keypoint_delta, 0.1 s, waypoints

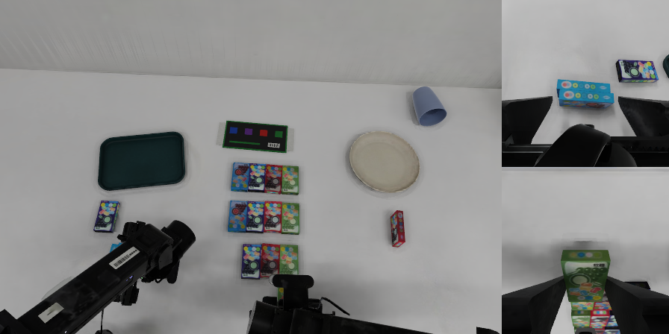R 94 843 107, 1 92 40, -100 -1 4, 45. L -289 815 197, -65 73 20, 11 -17 98, 87. Camera 883, 1 88 48, 100 -1 0

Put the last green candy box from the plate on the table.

R493501490495497505506498504 L498501499495495502492494493
